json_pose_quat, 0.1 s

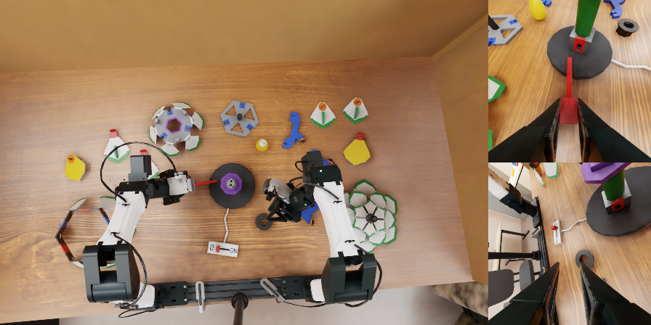R 245 -118 125, -32 68 -66, 74 -26 -63, 28. L 338 130 38, 8 -72 -69, -99 -14 2, 21. Camera 271 -28 1115, 12 -2 -99, -4 -100 1
{"right": {"position": [0.245, -0.118, 0.125], "rotation": [0.412, -0.793, -0.449, -0.030], "gripper": 0.028}, "left": {"position": [0.338, 0.130, 0.038], "rotation": [0.265, 0.698, -0.600, 0.288], "gripper": 0.021}}

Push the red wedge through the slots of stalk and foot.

{"left": {"position": [0.335, 0.114, 0.049], "rotation": [0.268, 0.687, -0.603, 0.305], "gripper": 0.000}}
